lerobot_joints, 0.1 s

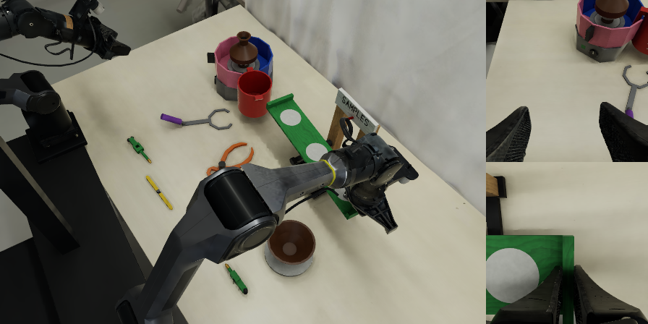R joints 1 119 -96 2 58 2, 468 -304 130, 21 3 -98, -5 -100 -4, 9. L joints 9 36 -21 -5 31 7, 212 323 215, 74 9 -67, 11 -99 -1, 60. Camera 48 -518 870, 30 48 -82, 85 -52 1
{"right_j1.pos": 0.8, "right_j2.pos": 119.1, "right_j3.pos": -95.6, "right_j4.pos": 2.3, "right_j5.pos": 58.3, "right_j6.pos": 2.3, "right_grip.pos": 9, "left_j1.pos": 9.1, "left_j2.pos": 35.5, "left_j3.pos": -21.3, "left_j4.pos": -4.7, "left_j5.pos": 31.2, "left_j6.pos": 6.5, "left_grip.pos": 60}

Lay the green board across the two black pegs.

{"right_j1.pos": 1.3, "right_j2.pos": 124.0, "right_j3.pos": -101.1, "right_j4.pos": 0.8, "right_j5.pos": 58.7, "right_j6.pos": 1.8, "right_grip.pos": 0, "left_j1.pos": 9.1, "left_j2.pos": 35.5, "left_j3.pos": -21.3, "left_j4.pos": -4.7, "left_j5.pos": 31.2, "left_j6.pos": 6.5, "left_grip.pos": 60}
